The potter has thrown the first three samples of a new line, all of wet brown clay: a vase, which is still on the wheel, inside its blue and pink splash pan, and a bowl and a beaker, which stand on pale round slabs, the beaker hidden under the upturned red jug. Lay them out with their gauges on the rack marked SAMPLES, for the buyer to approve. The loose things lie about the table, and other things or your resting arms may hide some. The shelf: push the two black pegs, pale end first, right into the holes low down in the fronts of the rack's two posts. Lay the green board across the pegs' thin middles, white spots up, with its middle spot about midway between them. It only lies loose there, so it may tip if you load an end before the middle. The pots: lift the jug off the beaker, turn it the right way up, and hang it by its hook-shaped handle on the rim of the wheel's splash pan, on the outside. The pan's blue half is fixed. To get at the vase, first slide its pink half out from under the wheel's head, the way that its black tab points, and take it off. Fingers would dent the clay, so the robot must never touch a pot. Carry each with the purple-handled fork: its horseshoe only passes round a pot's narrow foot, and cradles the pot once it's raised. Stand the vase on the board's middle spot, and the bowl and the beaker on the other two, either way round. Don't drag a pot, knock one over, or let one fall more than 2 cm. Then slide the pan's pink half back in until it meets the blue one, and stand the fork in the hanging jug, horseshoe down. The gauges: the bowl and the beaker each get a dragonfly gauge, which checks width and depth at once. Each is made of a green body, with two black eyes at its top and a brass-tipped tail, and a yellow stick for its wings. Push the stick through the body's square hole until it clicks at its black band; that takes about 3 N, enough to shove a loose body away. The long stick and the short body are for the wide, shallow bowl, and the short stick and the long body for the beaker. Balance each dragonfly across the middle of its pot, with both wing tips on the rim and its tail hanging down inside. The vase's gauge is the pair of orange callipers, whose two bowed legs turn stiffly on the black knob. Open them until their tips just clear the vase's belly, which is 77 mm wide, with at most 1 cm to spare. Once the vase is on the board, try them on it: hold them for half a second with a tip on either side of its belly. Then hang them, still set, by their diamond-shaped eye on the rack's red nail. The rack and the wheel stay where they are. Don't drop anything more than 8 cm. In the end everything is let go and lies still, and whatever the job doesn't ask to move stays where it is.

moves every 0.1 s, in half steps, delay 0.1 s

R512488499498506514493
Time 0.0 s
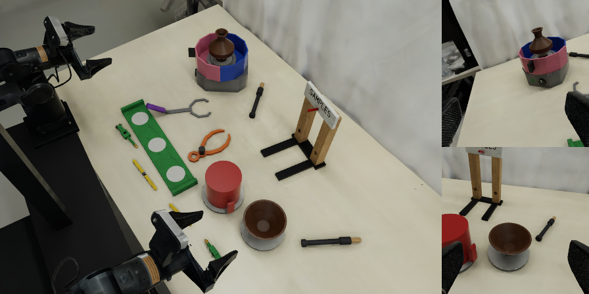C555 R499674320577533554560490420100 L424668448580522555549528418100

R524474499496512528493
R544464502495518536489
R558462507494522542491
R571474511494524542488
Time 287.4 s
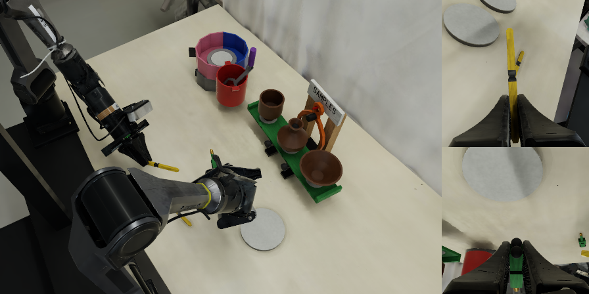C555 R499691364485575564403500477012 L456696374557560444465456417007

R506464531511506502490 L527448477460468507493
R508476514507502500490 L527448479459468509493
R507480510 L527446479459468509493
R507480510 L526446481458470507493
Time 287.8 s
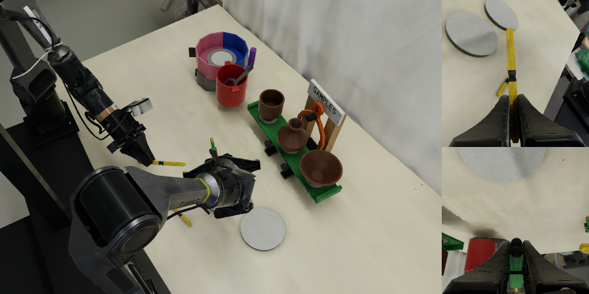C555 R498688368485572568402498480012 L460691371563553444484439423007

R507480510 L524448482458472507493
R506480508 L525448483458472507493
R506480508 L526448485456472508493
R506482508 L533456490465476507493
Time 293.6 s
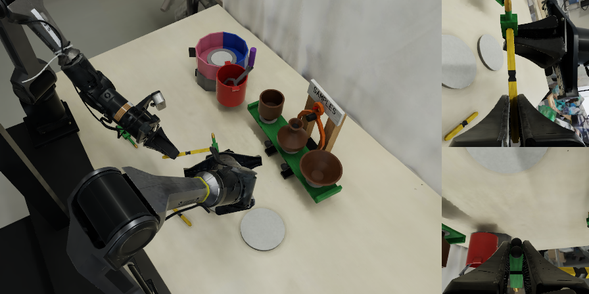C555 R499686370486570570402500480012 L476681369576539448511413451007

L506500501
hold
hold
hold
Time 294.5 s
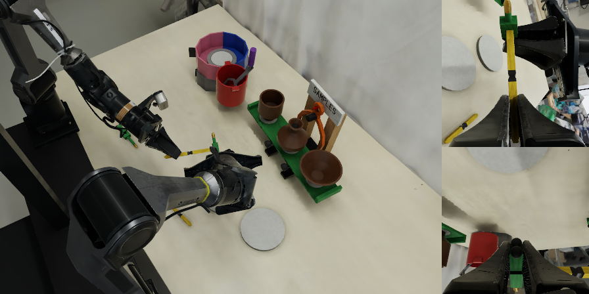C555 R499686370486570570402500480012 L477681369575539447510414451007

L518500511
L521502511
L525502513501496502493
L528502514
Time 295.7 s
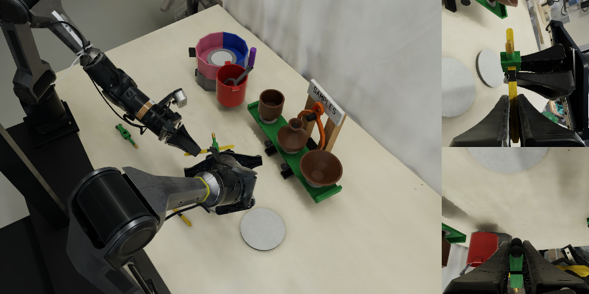C555 R499686370486570570402500480012 L488681371576539448510414450007

L516498505
L515498506
L515498506
L511498504
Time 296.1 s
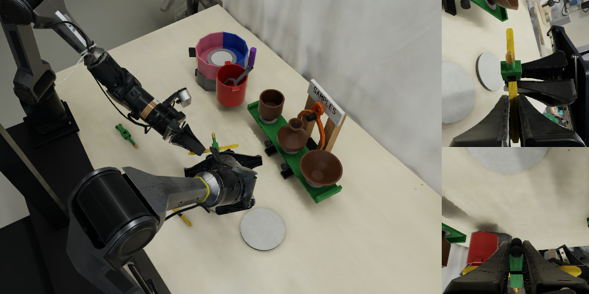C555 R499686370486570570402500480012 L491681372576539448510414450007

L507498502
L504498505
hold
hold
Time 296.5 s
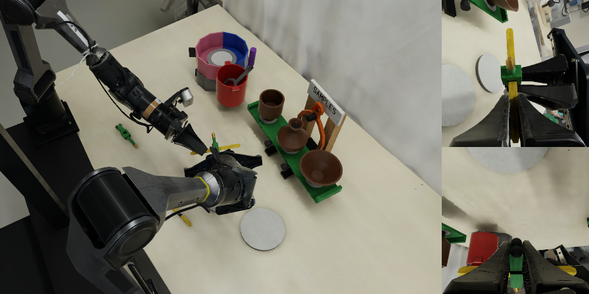C555 R499686370486570570402500480012 L492681372576539448510414450007

hold
hold
L501500502500500500514
L501500502500500500512
L501500502500500500508
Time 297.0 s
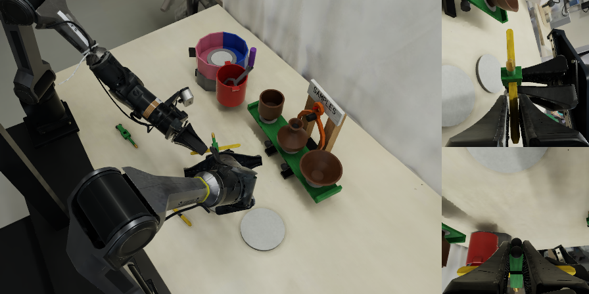C555 R499686370485570570402499480012 L492681372576539448510414451014

hold
L496500495
L496502495
L474492509
L453482523
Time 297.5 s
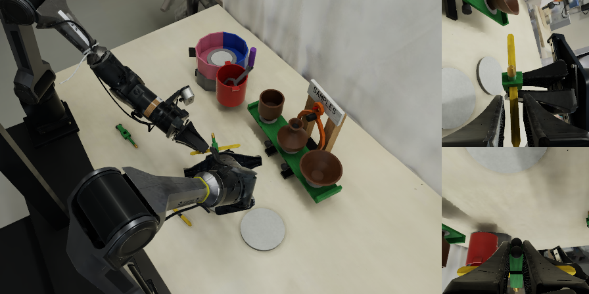C555 R499686370485570570402499480012 L492681373577539449511414451018

L448474547506496498500
L454472562514494495500
L460474573518490494500
L471486552516494495500
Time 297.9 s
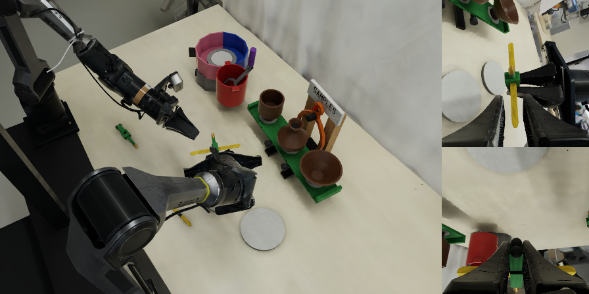C555 R499686370485570570402499480012 L486675382579538452510415449018

L481492554518490497506
L488492567522486496506
L489490578525482496500
R512498499497494490490 L488490587526478498500
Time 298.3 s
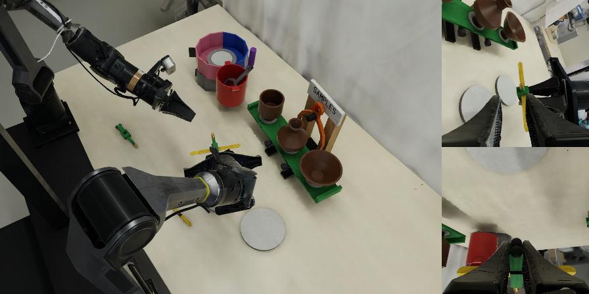C555 R499686370485570570402499480012 L485672392583540462511420441023

R520496497494488479490 L484490588527478499500
R530492497492484473490 L481492584528480501500
R534488499493484470490 L476494584528480501507
R536484501494484469490 L470496583528482504507
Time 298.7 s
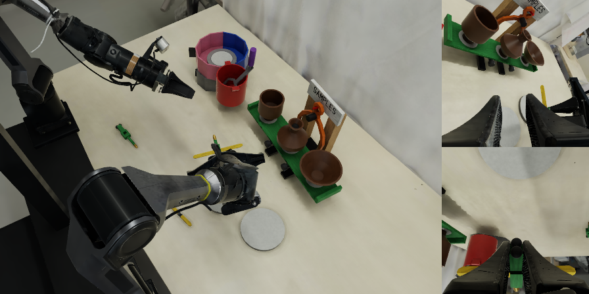C555 R502686369488574566404507474012 L484669407588542479517429432025

R536484501494484469490 L467496583526482505500
R534484499494482469490 L462498582526482508505
R534484499494482469490 L455502579527482509500
R534482499495484466490 L451504577528482511500
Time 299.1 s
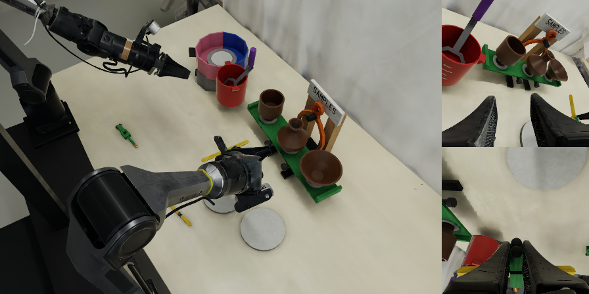C555 R507685368493578562408519465012 L480667422589545495526440425033

R526484501496488475490 L463506551519488508500
R527484502496488475490 L459506549517488510505
R528484501497488472490 L450506553518486511505
R531484501496486468490 L440504563524484515500
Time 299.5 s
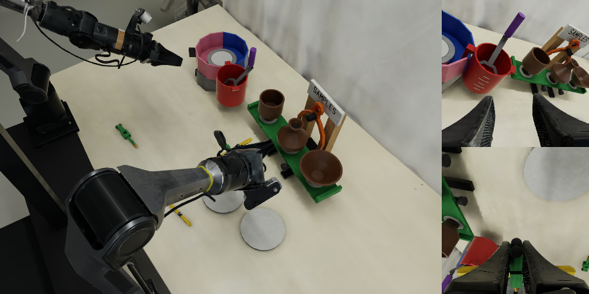C555 R510683367498581559414529457012 L474666432587548509535451421037

R527486502496488475490 L452508546517488512500
R527484502496488475490 L447510543515490514505
R528484501497488472490 L438510544516488515505
R531482501496486468490 L429510552519486518500
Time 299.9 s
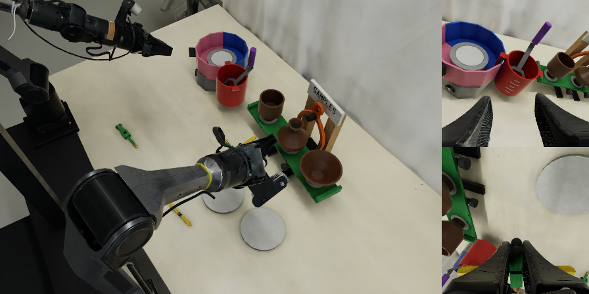C555 R513683367504583556421537451012 L466665442583552521545461419042

R527482502498488474490 L443510538515492516500
R528482504497488472490 L439512532516494518506
R530482503495488471490 L430514530516494518506
R532480503495486466490 L417516533516490521500
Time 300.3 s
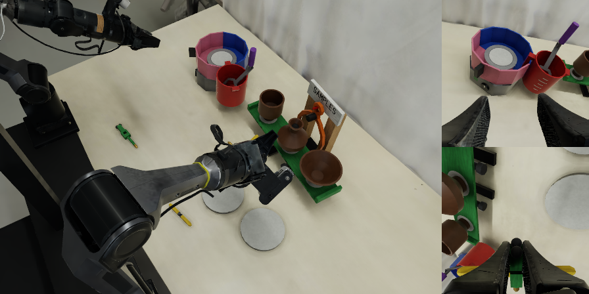C555 R516682366510583554429544445012 L457664450577555532553473419047

R525482503498488474490 L439516522509494516500
R524484505498488474490 L436520511509496518507
R524486502497486472490 L428522507509498521507
R526486501494486469490 L412526506509496526500
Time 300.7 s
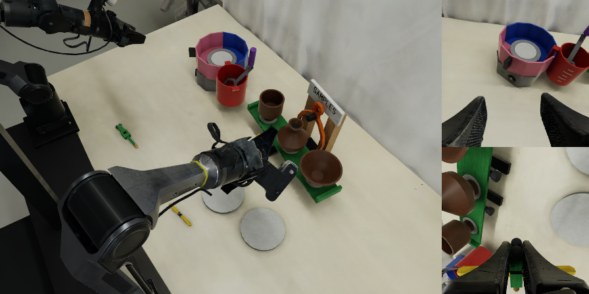C555 R519681366517583553439551439012 L446665455570559540559484421053

R520490500496488475490 L433524501506500521500
R523488500494486469490 L434526492506502521505
R526486501492482463490 L426526486507504525505
R521488501494484469490 L444524485506504521500
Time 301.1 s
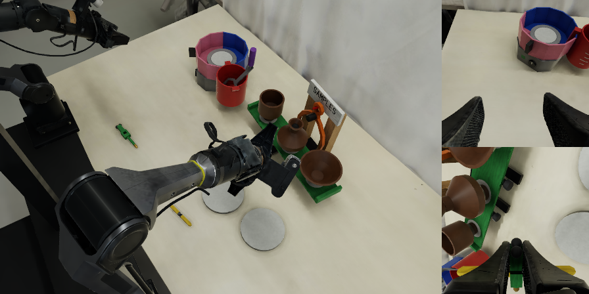C555 R523680365525582551450556434012 L434667457563564545562495421058

R524486502495482466490 L468522487501504514500
R527484502493480460490 L490516490498502504500
R531482504492476453490 L494512492
R532480506493476450490 L497510492
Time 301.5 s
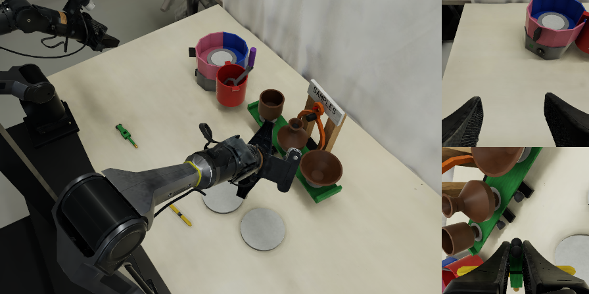C555 R526680365534579550468560427012 L429667456559566547561501421059

R530482507492474453490 L498510491
R529482508492476453490 L498512491
R528486511491476454490 L497512492
R528490511491476454490 L497512492
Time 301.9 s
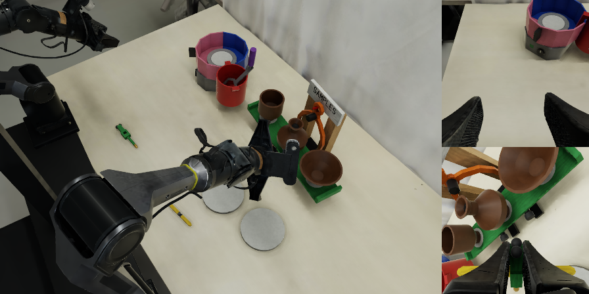C555 R530678366545573552492561421012 L428667456559566547561501421059

R532488509489476453490 L498510494
R535488506489476453490 L500510493
R536486508489476453490 L498510491
R537484509488476451490 L498510491
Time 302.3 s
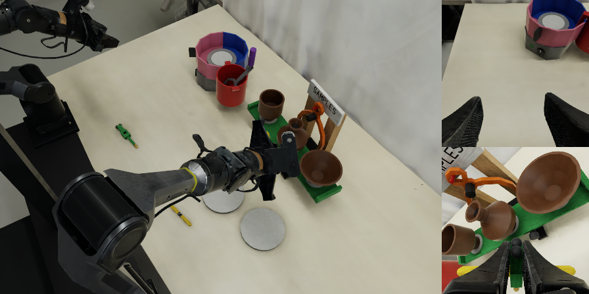C555 R535677367554564555517556419012 L428667456559566547561501421059

R539482508488476451490 L500510493
R539480508485476451490 L498510494
R542478509487476450490 L498510494
R543476510487476450490 L498510494
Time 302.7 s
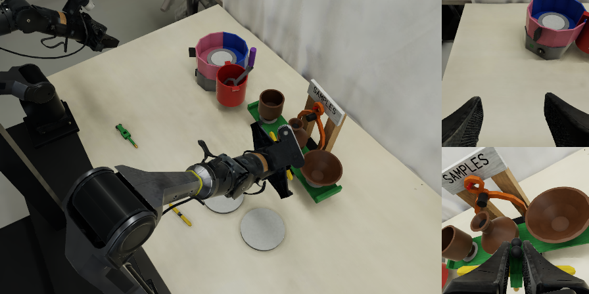C555 R540675368561553559540543419012 L428667456559566547561501421059

R548474511489476448490 L498510491
R553470510489476448490 L498510491
R560470510490476450490 L500508493
R564468509490476450490 L498508494
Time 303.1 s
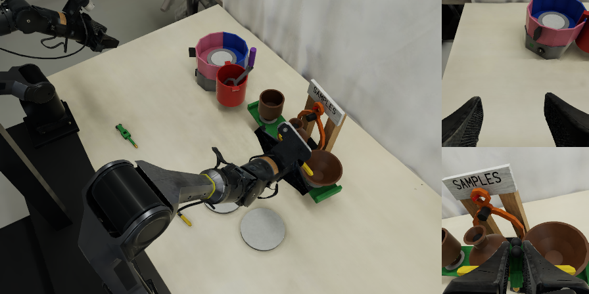C555 R547673369565542563559524423012 L428668456559566547561501421059

R562474506490478457490 L498508494
R557480502492480463490 L499508496
R548484501495484471490 L499508496
R540486503497486477490 L499508496
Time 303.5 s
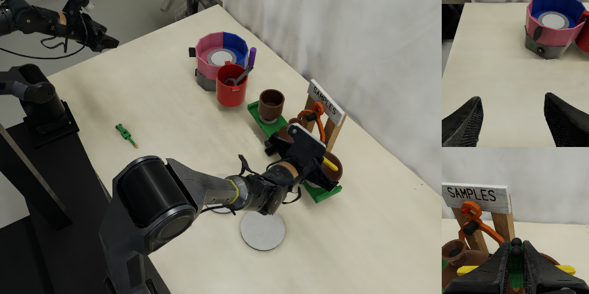C555 R557671369565533569571507430012 L428668456559566546561500421059

R525494503500492483490 L499508496
R515500504502494489490 L498508494
R510504503501498492490 L498508494
R511504502502498493490 L501506494
